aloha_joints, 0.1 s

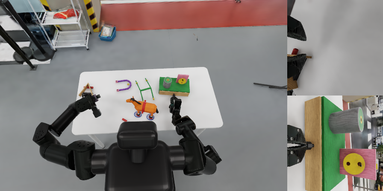R joints 1 -34 23 -98 -41 9 -31, 541 -290 43, 91 -10 -41, -11 -99 0, 0. L joints -40 61 -54 -95 -68 -20 -49, 545 353 70, 56 8 -82, -37 91 -17, 30. Camera -96 -15 1280, 47 -2 -88, -3 -100 0
[-0.693, 1.062, -0.947, -1.664, -1.182, -0.341, -0.847, 0.31, 0.015, -0.596, 0.404, -1.704, -0.724, 0.158, -0.534, 0.00]

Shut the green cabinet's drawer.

[-0.747, 1.019, -0.960, -1.583, -1.207, -0.398, -0.874, 0.31, 0.015, -0.596, 0.404, -1.704, -0.724, 0.158, -0.534, 0.00]
